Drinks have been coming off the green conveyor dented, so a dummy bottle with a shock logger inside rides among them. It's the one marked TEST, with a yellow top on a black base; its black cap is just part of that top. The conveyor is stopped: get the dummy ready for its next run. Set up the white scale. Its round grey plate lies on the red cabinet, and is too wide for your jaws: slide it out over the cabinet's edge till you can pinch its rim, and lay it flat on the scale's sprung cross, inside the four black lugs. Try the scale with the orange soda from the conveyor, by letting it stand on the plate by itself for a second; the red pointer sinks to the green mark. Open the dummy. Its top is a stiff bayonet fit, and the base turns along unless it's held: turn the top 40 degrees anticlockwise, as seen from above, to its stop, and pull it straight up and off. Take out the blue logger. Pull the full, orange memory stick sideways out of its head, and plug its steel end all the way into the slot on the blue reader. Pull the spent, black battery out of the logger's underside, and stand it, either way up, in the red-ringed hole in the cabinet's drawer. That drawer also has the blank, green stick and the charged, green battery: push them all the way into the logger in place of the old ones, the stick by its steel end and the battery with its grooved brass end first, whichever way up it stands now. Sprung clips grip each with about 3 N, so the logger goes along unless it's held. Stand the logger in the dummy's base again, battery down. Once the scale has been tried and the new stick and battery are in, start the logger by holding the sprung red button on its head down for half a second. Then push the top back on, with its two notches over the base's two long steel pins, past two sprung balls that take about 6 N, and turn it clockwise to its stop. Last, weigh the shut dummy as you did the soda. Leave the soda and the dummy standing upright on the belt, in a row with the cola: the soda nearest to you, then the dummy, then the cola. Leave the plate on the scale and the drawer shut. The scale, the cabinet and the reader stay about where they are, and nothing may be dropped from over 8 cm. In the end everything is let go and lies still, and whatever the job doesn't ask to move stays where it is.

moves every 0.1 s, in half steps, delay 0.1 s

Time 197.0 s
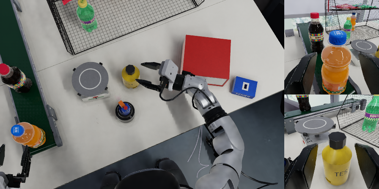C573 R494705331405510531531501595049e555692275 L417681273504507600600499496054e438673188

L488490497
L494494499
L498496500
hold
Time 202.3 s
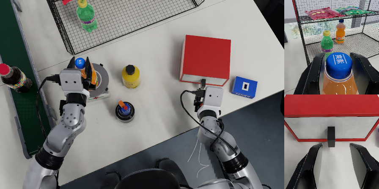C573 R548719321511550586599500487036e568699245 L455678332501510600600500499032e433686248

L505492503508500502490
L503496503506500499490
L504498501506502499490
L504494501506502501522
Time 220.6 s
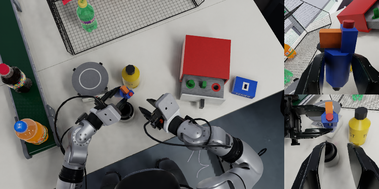C573 R497698304429539558567516572029e567694261 L484702315564515576559553440032e446705236

R486494505504494501500 L500490502519504517490
R486494505506496501500 L500488502519504517490
R486492505506496501500 L500490502519504517490
R490494506 L500488502516502512490
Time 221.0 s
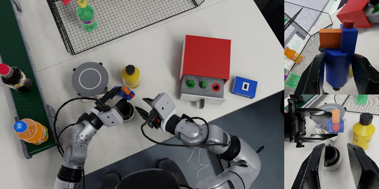C573 R494697304426537557564513575029e566694263 L484702315564515575551565444032e444704236

R497496505 L500488502535506535490
R501500506 L500488502557510561490
R501500504 L500492500573516582490
R501500504 L504494499574518584490
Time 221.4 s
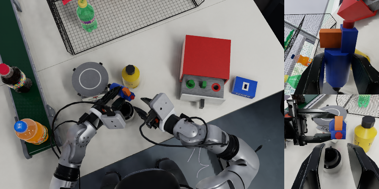C573 R493696304425536556563512576029e565694263 L483702315563515577529586459032e442702237

R501500504 L504494499574518584490e483482510
R501500504 L504494501574516584490e485484509
R501498504 L500494502550510556490
L497494503524504527490
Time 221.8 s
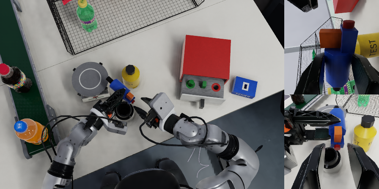C573 R493696304426536556564513576029e565694264 L484702315564515576479598498032e438699238

L500488502507502504490
L497486503
L497486503
L497486503
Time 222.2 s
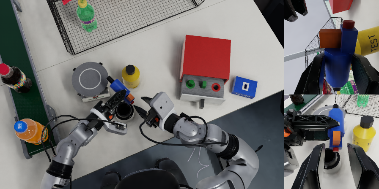C573 R494696305426536557564513576029e565694264 L484703315564515575472596504032e438698239

L497488503
L497492503
L498494501
hold
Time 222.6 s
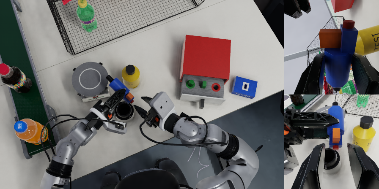C573 R494696305426536557564513576029e565694264 L484701315564514576472596505032e437698239

hold
hold
hold
R479510518497500497500
R456520537495502497500
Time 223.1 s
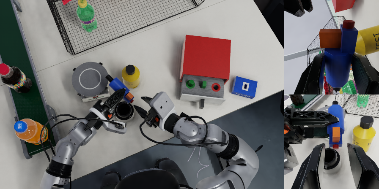C573 R493696305426535557564513576029e564694264 L483701315564514576473596506032e437698239

R456528535493502494500
R476530523496502493500
R488520514
R492508506500500498470
